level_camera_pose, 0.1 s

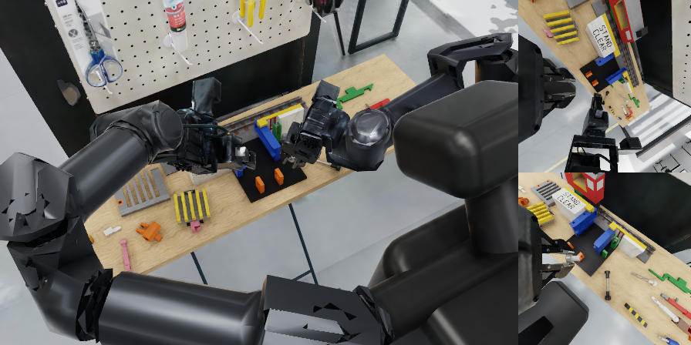R 77 859 622, -18 95 25, 90 26 -33, 19. L -28 773 551, 46 82 35, 89 -43 -17, 24. Camera 1080, 0 83 56, 100 0 0
R519715405482595525590526467019 L493693388546582535589457483024

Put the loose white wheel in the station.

R520709404475591532593532482000 L498689391557578524582446480026
